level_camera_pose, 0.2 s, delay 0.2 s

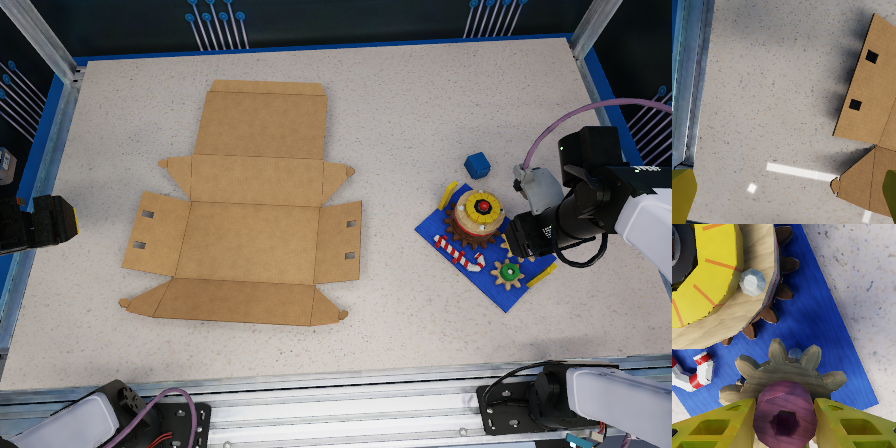R 303 627 264, -7 98 19, 96 1 28, 28. L -423 505 224, -9 94 33, 97 1 23, 93. Camera 696, -1 91 42, 100 1 0
R576657316493598519596501528028 L394626306491594533597501523093

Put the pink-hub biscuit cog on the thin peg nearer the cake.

R577659318493597524596500529023
